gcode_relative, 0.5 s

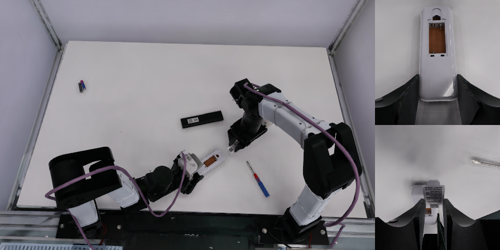R 255 -139 71, 2 1 -100, -78 -62 -2, 24. L 180 -13 25, 58 -75 -32, -80 -60 -3, 46. Camera -163 6 945, 49 1 -87, 2 -100 0

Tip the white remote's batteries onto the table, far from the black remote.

T1 G91 G1 X-25.4 Y45.1 Z1.1 A0.2 B0.0 C-0.4 S11.8
T2 G91 G1 X-0.4 Y0.5 Z-3.6 A0.6 B0.1 C0.0 S30.6
